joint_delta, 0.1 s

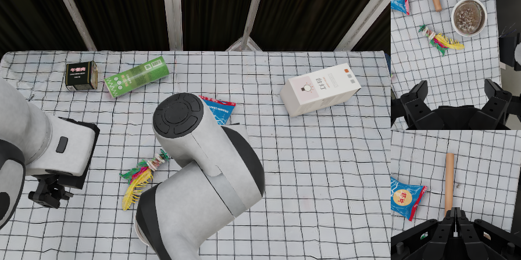R joints -1 -5 36 -138 -10 128 71, 392 -19 197, 2 -21 -98, -97 -26 4, 1. L joints -1 -41 0 -153 0 112 46, 333 247 315, 0 0 -100, -100 3 0, 85. Camera 241 11 849, 36 4 -93, 13 -99 1

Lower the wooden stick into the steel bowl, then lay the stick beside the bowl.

R499513502499477509518540
